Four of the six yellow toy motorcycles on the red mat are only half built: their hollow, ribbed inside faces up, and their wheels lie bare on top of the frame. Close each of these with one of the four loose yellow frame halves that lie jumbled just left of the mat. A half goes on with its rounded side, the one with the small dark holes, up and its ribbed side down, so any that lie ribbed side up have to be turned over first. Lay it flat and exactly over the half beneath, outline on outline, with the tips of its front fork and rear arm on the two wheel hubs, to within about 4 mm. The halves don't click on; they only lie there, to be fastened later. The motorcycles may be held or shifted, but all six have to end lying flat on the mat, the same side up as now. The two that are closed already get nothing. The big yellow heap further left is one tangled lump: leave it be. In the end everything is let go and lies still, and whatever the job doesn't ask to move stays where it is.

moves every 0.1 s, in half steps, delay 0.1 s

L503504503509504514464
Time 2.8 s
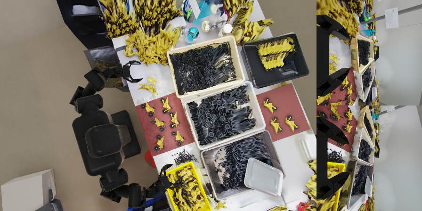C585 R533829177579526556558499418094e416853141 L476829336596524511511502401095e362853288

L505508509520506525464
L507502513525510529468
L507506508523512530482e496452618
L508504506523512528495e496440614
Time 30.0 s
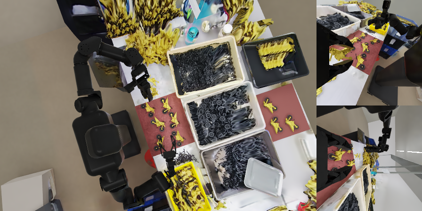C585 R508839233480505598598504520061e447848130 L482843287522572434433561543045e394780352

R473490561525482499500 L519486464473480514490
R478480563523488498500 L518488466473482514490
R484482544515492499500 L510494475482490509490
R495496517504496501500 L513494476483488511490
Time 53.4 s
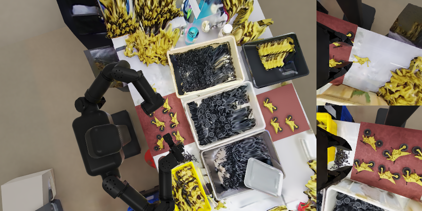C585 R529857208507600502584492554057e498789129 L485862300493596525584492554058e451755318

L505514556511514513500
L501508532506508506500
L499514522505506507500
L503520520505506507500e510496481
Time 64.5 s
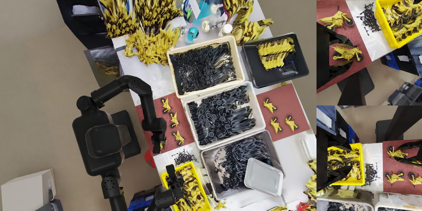C585 R524843160500600500595500532058e464784100 L500871211504591460401508509050e466783305

L504510494
L503512497e501526497
L501510497e500526500
L499508496
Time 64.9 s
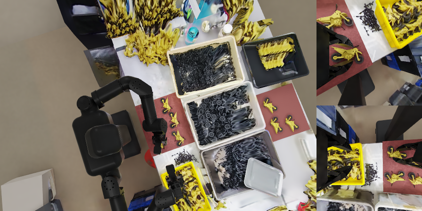C585 R524843160500600500595500532058e464784100 L501873210503591460401508509050e467785304

L501506497
L501504497
hold
hold
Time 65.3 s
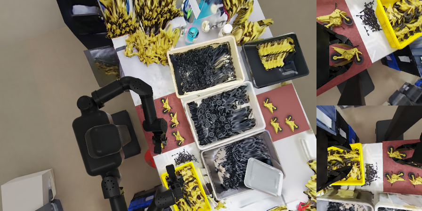C585 R524843160500600500595500532058e464784100 L501874210504591460401508509050e467787304

hold
L497502499501500502514
L498502501501500502509
L500502500500500500506
hold
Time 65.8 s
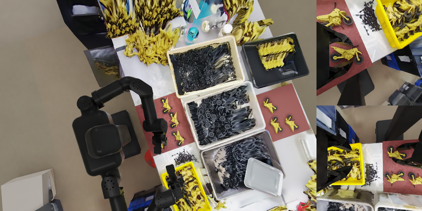C585 R524843160500600500595500532058e464784100 L501874210503591460401507509058e467787304

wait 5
L500492500
L498486501
L498472501
L498464501
L498454501
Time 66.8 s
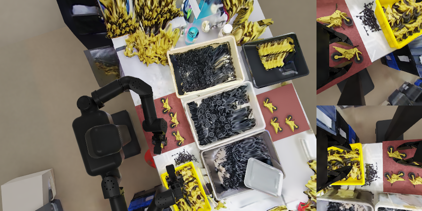C585 R524843160500600500595500532058e464784100 L500870210503591460401507509058e466785305

L498450501e496486508
L500442500e496484508
L499438496
L501460497
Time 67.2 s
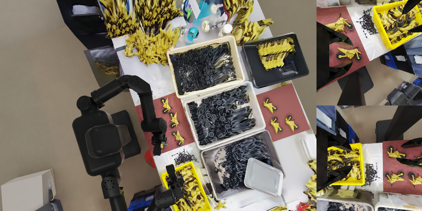C585 R524843160500600500595500532058e464784100 L500860210503591460401507509058e466781306

L502484499
hold
hold
hold
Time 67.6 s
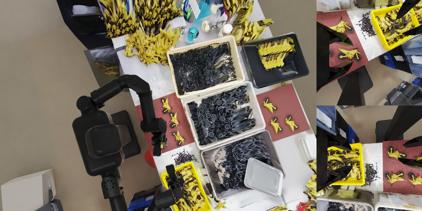C585 R524843160500600500595500532058e464784100 L500858210503591459401508509058e466780306

hold
hold
hold
hold
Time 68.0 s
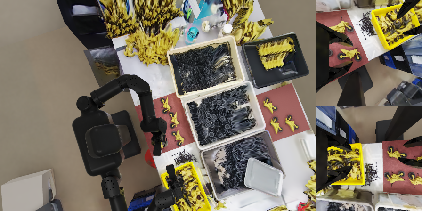C585 R524843160500600500595500532058e464784100 L500858210503591460401507509058e466780306

hold
hold
hold
hold
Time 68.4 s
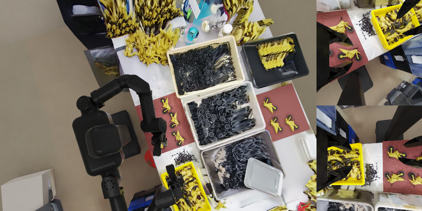C585 R524843160500600500595500532058e464784100 L500858210503591460401507509058e466779306

hold
hold
hold
hold
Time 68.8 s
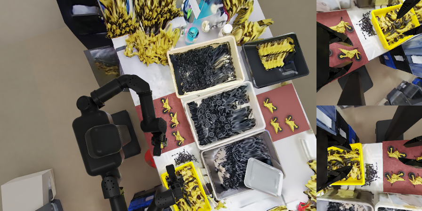C585 R524843160500600500595500532058e464784100 L500858210503591460401507509058e466779306

done
